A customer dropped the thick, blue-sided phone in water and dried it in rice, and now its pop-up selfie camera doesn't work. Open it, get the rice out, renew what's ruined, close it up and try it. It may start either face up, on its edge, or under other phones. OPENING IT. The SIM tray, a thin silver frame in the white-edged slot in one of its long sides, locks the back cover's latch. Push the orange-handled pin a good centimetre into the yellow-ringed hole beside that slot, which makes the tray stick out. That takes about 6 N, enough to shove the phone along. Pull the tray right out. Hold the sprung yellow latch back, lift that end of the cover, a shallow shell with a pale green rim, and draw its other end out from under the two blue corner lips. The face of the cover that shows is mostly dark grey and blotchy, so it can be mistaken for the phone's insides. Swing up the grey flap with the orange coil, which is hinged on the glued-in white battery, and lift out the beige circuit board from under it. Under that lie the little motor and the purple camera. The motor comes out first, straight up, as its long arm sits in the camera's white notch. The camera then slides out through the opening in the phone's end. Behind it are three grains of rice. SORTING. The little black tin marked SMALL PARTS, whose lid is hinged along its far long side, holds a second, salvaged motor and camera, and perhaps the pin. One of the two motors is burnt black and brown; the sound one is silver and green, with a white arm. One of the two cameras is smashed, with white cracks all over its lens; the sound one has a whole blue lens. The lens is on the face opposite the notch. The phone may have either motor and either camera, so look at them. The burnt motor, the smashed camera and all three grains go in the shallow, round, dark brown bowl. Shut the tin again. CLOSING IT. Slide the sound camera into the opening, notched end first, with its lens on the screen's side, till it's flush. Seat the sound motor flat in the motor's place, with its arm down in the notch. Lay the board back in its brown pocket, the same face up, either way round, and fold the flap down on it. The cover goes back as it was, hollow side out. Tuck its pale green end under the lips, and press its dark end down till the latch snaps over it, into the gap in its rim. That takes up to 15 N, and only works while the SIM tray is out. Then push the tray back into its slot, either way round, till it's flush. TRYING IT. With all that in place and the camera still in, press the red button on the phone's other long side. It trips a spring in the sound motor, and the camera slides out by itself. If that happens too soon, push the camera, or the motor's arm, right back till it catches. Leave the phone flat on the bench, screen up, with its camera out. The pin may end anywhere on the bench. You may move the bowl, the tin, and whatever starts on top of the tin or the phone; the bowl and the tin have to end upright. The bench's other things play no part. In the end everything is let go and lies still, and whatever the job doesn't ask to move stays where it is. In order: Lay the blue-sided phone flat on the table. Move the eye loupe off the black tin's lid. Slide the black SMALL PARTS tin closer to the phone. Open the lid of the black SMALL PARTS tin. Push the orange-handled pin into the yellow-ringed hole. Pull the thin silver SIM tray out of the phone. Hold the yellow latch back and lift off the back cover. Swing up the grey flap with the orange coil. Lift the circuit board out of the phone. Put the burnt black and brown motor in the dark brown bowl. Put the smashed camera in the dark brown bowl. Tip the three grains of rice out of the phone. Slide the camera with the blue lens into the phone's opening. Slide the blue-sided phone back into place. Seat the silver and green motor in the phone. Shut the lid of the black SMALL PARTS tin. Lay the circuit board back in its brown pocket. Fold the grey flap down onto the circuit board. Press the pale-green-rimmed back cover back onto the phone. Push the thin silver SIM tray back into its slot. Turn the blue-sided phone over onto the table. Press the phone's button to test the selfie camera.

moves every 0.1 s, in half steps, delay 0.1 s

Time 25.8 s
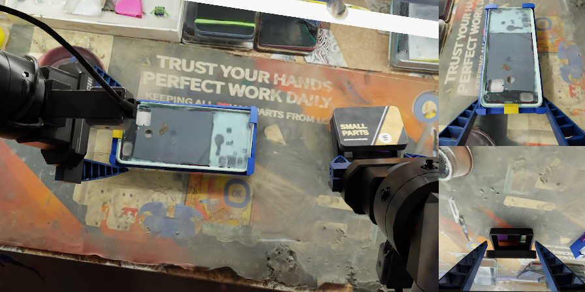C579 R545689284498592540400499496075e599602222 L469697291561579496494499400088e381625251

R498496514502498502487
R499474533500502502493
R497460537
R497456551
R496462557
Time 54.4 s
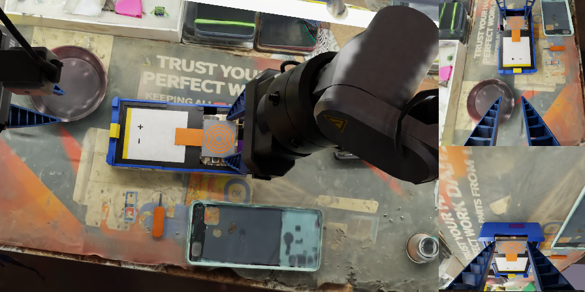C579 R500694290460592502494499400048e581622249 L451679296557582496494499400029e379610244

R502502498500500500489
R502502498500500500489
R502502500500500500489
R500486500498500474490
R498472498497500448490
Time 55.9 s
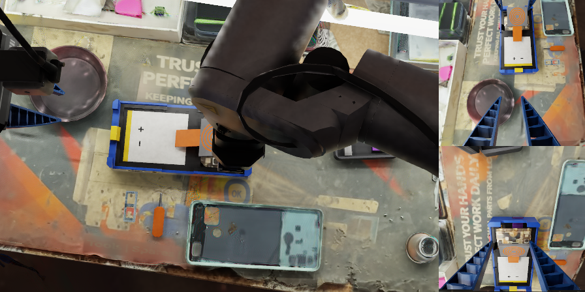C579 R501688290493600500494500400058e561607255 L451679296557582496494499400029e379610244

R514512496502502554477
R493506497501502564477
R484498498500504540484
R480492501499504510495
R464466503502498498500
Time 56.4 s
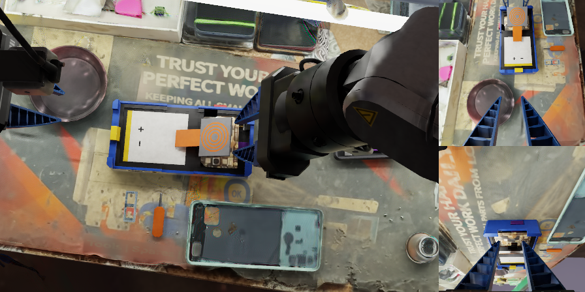C579 R502690289455589502493498400034e583616246 L451679296557582496494499400029e379610244

R462452503501498492500
R449448507502500484500
R439452509501500476500e411466541
R430466508502498471500e391470542
R424474507500498474500
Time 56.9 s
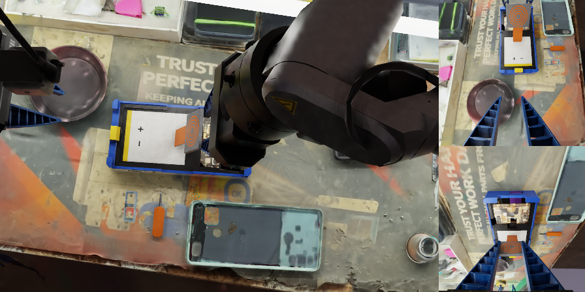C579 R491681290469595500492498400032e569610253 L451679296557582496494499400029e379610244

R424492505500496472500
R426506507500498472500
R454506503500500484500
R482500503
R501498504
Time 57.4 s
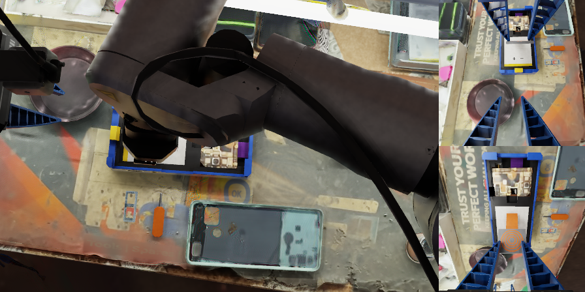C579 R476680291488599499493499400032e543606258 L451679296557582496494499400029e379610244

hold
hold
R534496497498522498505
R570494496495544495505
R571498500493566493512
R550502499493582493510
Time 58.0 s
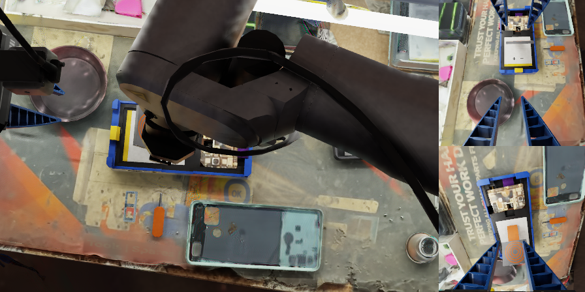C579 R485680291491600499470496405038e548604257 L451679296557582496494499400029e379610244

R538508499493586493512
R535512501495588493507
R530520500497590492506
R528524500497590494500
R526530500497590494500e508508501
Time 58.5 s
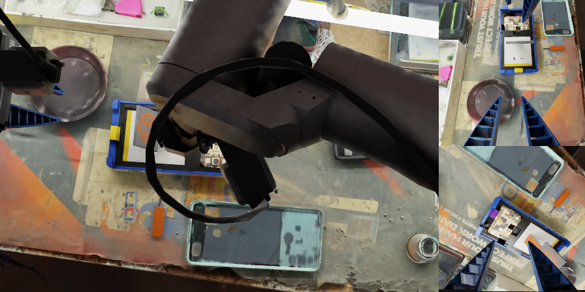C579 R494684291496600499409496459053e552601256 L451679296557582496494499400029e379610244

R526532500499590494500e505514505
R514522496497550496500
R504508497500510500500
hold
hold
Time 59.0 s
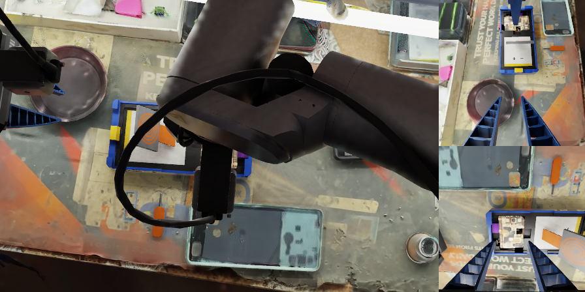C579 R498688291499600499400499506053e552602256 L451679296557582496494499400029e379610244

hold
hold
R500522498
R500544498498498500500
R501542496
R497526496
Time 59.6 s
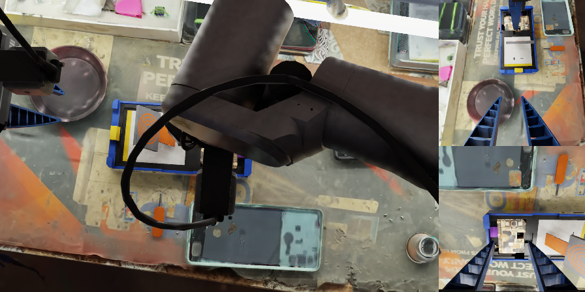C579 R498693291499600499400499505053e553604256 L451679296557582496494499400029e379610244

R498510498
R500504498
R500502500500500500481
R500502500500500500481
R500502500500500500489
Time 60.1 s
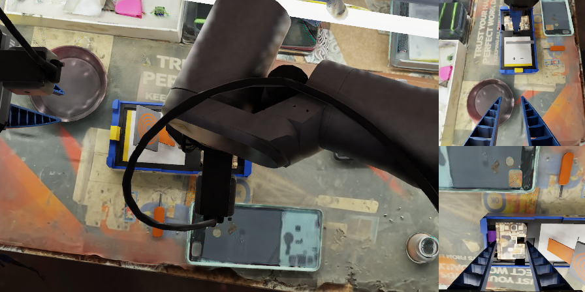C579 R498695291499600498400499505045e552605257 L451679296557582496494499400029e379610244

R500502500500500500491
R500502500500500500491
R500502500500500500491
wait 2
R500474500
R500446500
R542436484 L555484500498500516495
R584444466 L611470502499502535495
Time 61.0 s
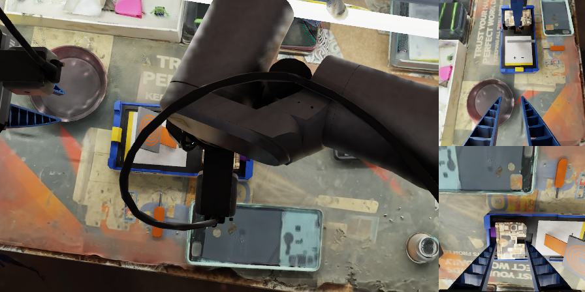C579 R500690289499600498400499505045e555603255 L452679296555584496496498400028e382610246

R610466450 L645464499503508538493
R610478448e611494446 L639474500504506540500
R612500450e609508442 L621510499504504542495e655488583
R610516448 L608540495506504542500e665498563
R605536446 L585572490506502542500
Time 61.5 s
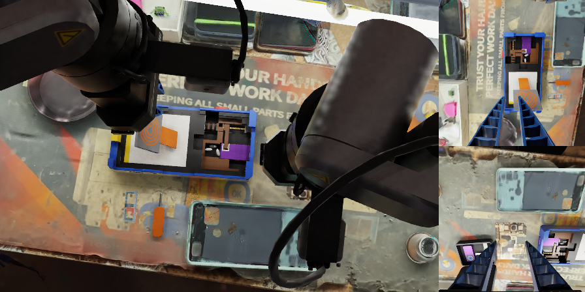C579 R527685278499600499400499505045e580599243 L483677296522598496496497400020e412606267

R604548449 L569590490508502541500
R562554467 L535560493504502526500
R520554487 L512518496501502508500
R499534496 L499498504e505478493
R499516494 Le507474491
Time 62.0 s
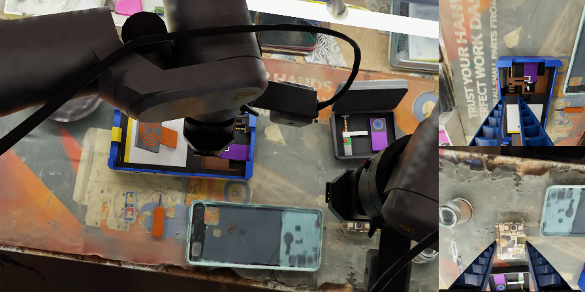C579 R542697270499600499400499506045e593604233 L494690294500600499495499400019e437608273

R498504498500502500514 L499498504
R500500500500502500510
R500498500500500500506
hold
hold
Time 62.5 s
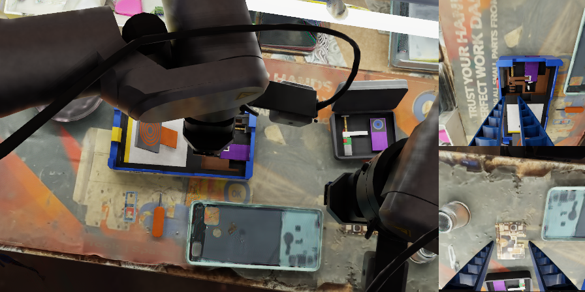C579 R542698270499600499400499506054e593604233 L494690294499600499495499400019e438606272

hold
hold
hold
hold
L502520498
L503542495
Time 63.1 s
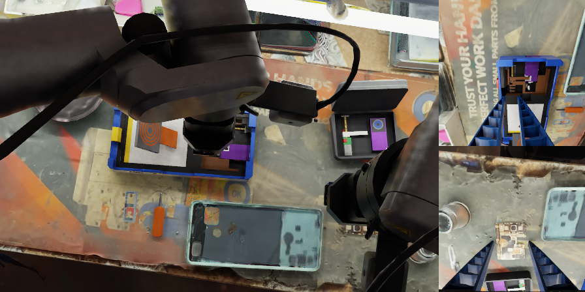C579 R542698270499600498400499506054e593604233 L494691295500600500495500400019e438606272

L501542492498502500500
L499528494
L500512498
L500506498
L500504498500502502482
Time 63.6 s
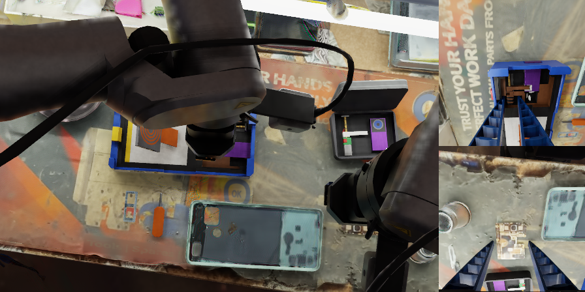C579 R542698270499600498400499506054e593604233 L495697294500600499495499400019e438608273

L500504498500502500481
L500502498500500500491
L500502498500500500491
L500502498500500500491
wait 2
L500486498
L500470498
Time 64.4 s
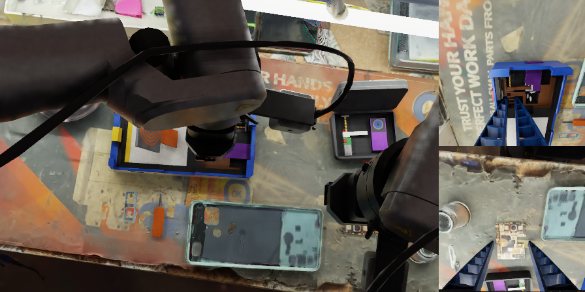C579 R542698270499600498400499506054e593604233 L495697294500600500494500400009e438608273

R500472500 L500456500
R500444500 L503454504
R457436524504454499487 L469446535524498497491e459450482
R419444542504410499487 L437438566546496493491e417438474
R397460545502398500483 L401448567546498495491
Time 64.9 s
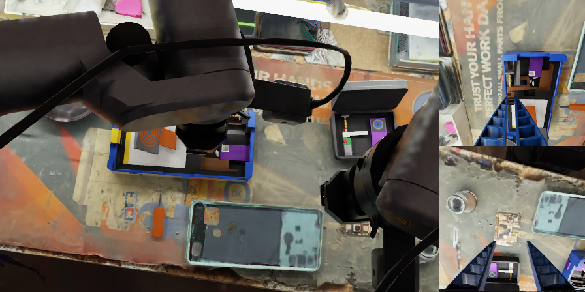C579 R537688272500600498402499483046e590602235 L491687298501599510495510401009e432602270

R399474545502398500489 L386466551538500495491
R399494543500396500489 L368492539526500496491
R399508543498398500494 L359510530514500498491e367536459
R399530541498398500495 L352534527498500500491e379556461
R399544541498398500500 L352548527488500500491
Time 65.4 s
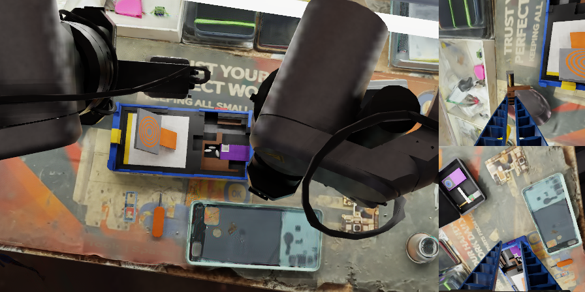C579 R512685283501600499460500408028e570603250 L459683311504594534494534406009e403599261

R440532521498442500500 L414530518492498499491
R480514505498488500500 L471510506
L504498501
L502498502
hold
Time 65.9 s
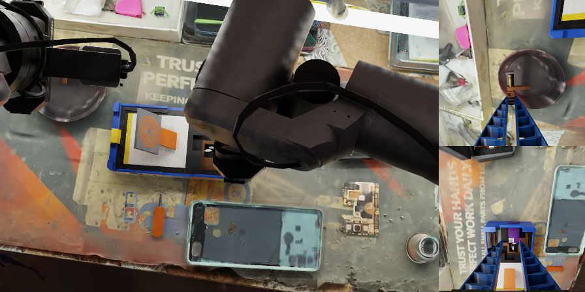C579 R502689287501600499494499400026e559608256 L444689313504595530495530405009e392604256

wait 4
L500514502
L500530502
L498534500
L498528498
L500514498500500500514
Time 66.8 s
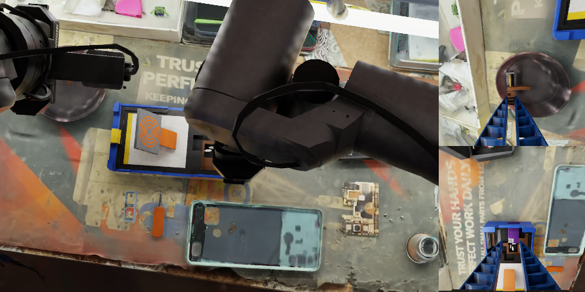C579 R502690287501600499493499400026e559609256 L444693314505595530494530405009e393606257

L498506498500500500511
L500502498500500500509
hold
hold
hold
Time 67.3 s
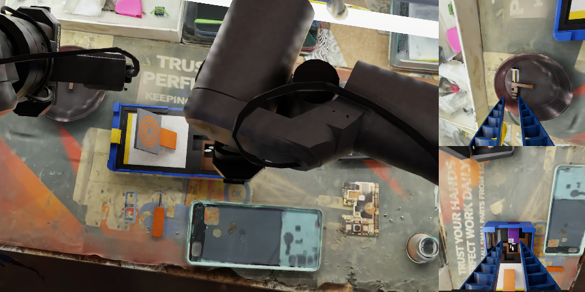C579 R502690287501600499493499400026e559609257 L445694314505595530494531405020e392606256

hold
R501522496 L498476498
R503542493 L498450500
R505540491 L479434469
R503526493e496488499 L456438434
R500512498e492476497 L441442415
L444442417
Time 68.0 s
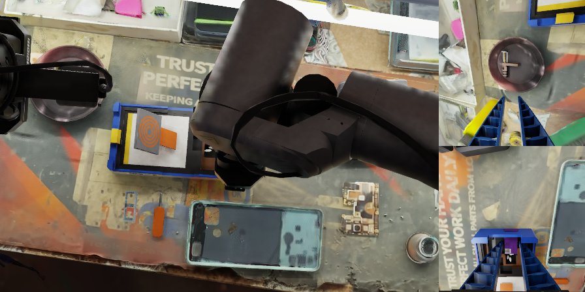C579 R502697286501600498493498400026e559610257 L438682304504595530494530405020e385602247

R498498502502500500486 L446440417
R498498500502500500486 L446442417
R498498500500500500491 L469464454
R500498500500500500493 L492486489
R510500501500500500493e505486495
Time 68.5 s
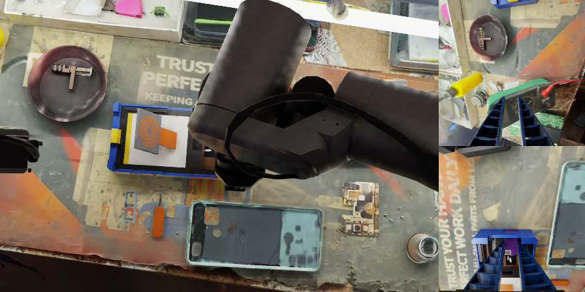C579 R502697286501600499493499400019e559608256 L426671287504595530495530405020e374601227

R520500499500500500493e513484492
R518500499
R510500499
R504500499500500500514
R502498500500500500508
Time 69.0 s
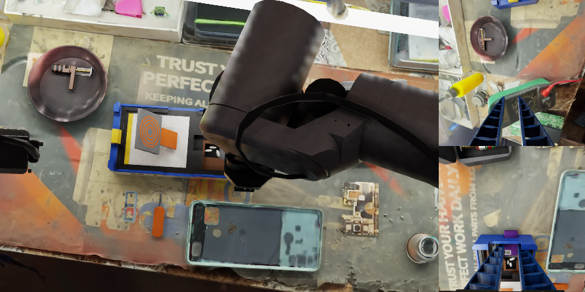C579 R505697286501600499493499400021e561606255 L427671287505595530494530405020e374601227

R500472500
R500444500
R523454503503500522500
R547480501504502542500
R542526496500504526500
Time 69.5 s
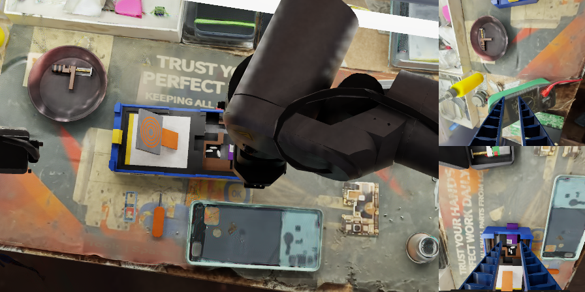C579 R507689286491600500495500400027e566604253 L427671287505595530494530405020e374601227

R512554496499502506500
R495546495
R499528494
R499510496498500500481
R501504496498500500481
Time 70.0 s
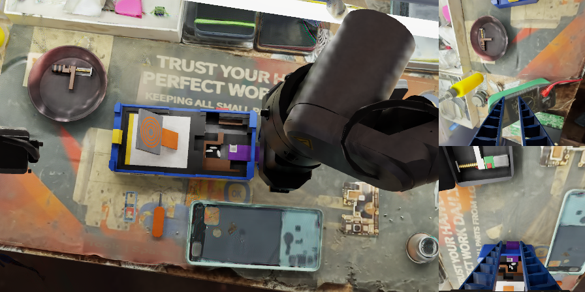C579 R511697286484599500494500400024e575609250 L427671287505595530494530405020e374601227

R500502498500500500490
R500502498500502500490
R500502498500500500490
hold
hold
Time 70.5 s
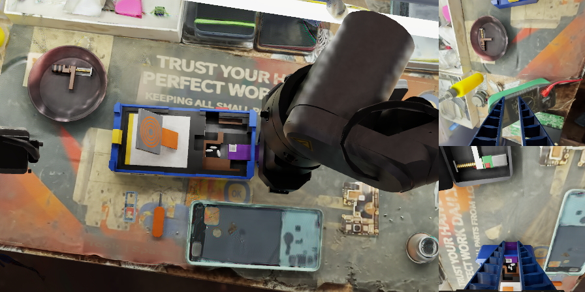C579 R510697286484599501494500400019e576609250 L427671287505595530494530405020e374601227

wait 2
R522502497
R542502496
R554502496
R556502496
R542486498
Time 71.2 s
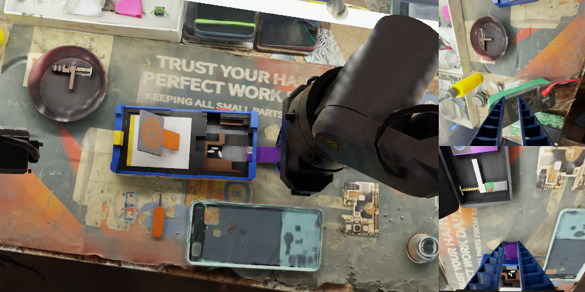C579 R518697285484599501494500400019e580609247 L427671287505595530494530405020e374601227

R524472499
R467446525509498505490e490492503
R422428548517496508490e467490521
R395430560523496507490
R392440562523494505490
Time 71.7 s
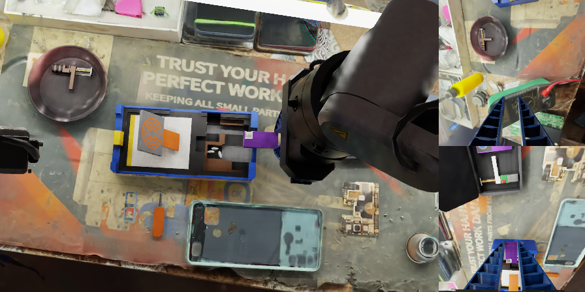C579 R513688290482598506495505400019e579607247 L427671287505595530494530405020e374601227

R385452559523492505490
R381462556523492503490
R376480538517488504490e410516537
R373492528513486504490e408528535
R375514514503484506490
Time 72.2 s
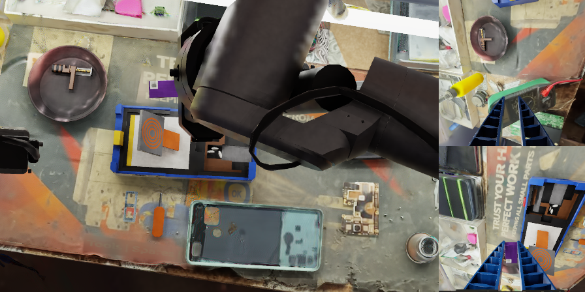C579 R484680303478595522502523403019e558607256 L427671287505595530494530405020e374601227

R374524510499482504490
R374538508495482507490
R374548506493482509490
R428532502495490507490e431548500
R476508499e480522499
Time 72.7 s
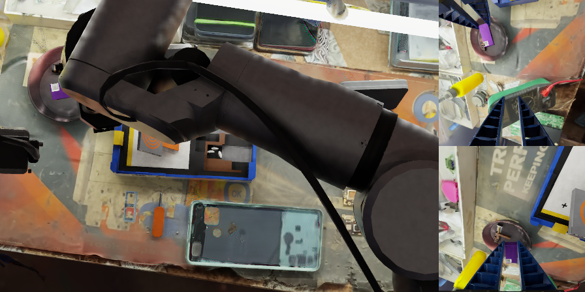C579 R454689305470594515517521404019e533617260 L427671287505595530494530405020e374601227

R498496502
R498496502
R498496502
R498496502
hold
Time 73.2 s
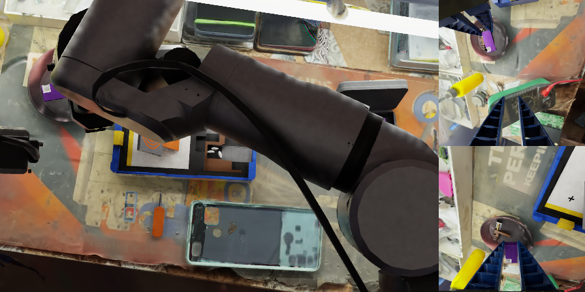C579 R452689305469594515517521404019e531619260 L427671287505595530494530405020e374601227

hold
hold
R502516498499502496490
R506532497499502492490
R506536497499500494490
R506530499
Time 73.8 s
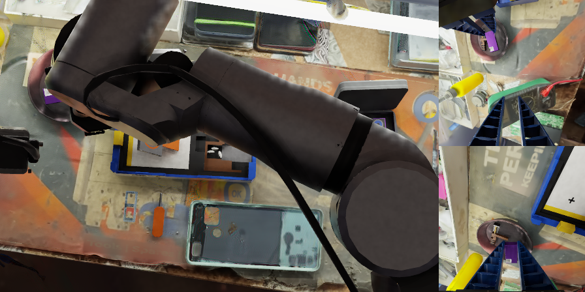C579 R453692304472595514517520403019e530620260 L427671287505595530494530405020e374601227

R504518501500502498514
R502508500500500498508
R500502500500500500505
hold
hold
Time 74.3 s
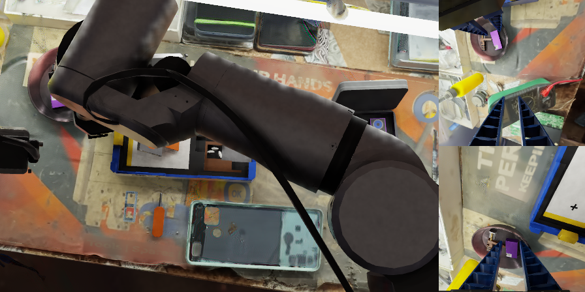C579 R453695304472595514517519403027e530621260 L427671287505595530494530405020e374601227

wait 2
R502472502
R502444502
R549430501500528498500
R601434498499556496500
R631444499502564498500 L549514501492500497516
